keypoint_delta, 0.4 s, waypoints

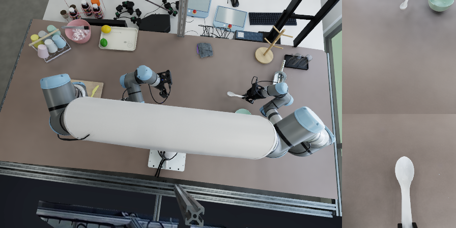R 578 1573 577, -55 83 13, 23 0 97, 16. L -9 1320 538, 42 91 6, 14 0 -99, 87. Camera 1624, 1 96 27, 100 -1 0

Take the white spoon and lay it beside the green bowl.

R581509450504501525500501493 L500500500501500495499500504
